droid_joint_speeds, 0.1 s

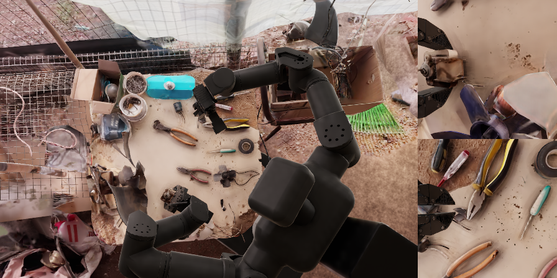R joints -56 -42 70 -92 30 -20 83, 435 -147 59, 0 -1 -100, 39 92 0, 14. L joints 71 157 16 -134 -31 43 -44, 338 210 19, 36 15 -92, -12 99 12, 64. Camera 216 101 1418, 10 -13 -99, -80 -60 0

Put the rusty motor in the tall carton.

[0.00, 0.00, 0.00, 0.00, 0.00, 0.00, 0.00, 0.88, -0.18, -0.02, 0.05, -0.15, 0.07, -0.06, -0.07, 0.61]
